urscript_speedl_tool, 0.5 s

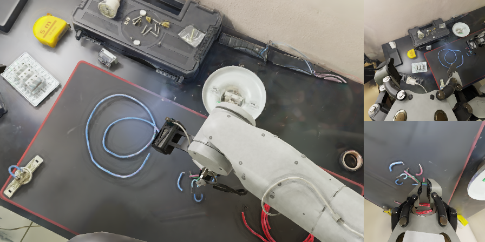R 67 930 171, 0 100 1, 51 -1 86, 11. L -331 667 334, 61 57 55, 66 1 -75, 121. Camera 955, 0 96 28, 100 0 0

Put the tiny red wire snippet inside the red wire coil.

speedl(in_tool([0.000, -0.002, 0.024, 0.01, 0.00, 0.00]), a=5) # right
rq_move(255) # right
speedl(in_tool([0.000, 0.000, 0.000, 0.00, 0.00, 0.00]), a=5) # left
rq_move(0) # left
